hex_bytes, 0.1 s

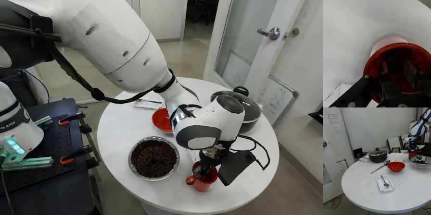R 171 600 336, 0 100 0, -81 0 -59, 30. Camera 658, 2 64 77, 100 -3 0

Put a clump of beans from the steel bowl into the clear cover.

8007FF75D800800800F96
